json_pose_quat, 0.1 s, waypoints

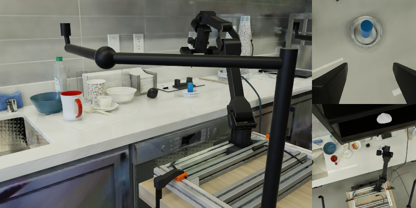R 415 -182 180, 33 -15 -93, -41 -91 0, 57. Camera -594 855 397, 76 -59 -28, -61 -79 0
{"arm": {"position": [0.415, -0.182, 0.180], "rotation": [0.040, 0.961, -0.204, 0.180], "gripper": 0.057}}

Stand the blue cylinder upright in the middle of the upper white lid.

{"done": true}
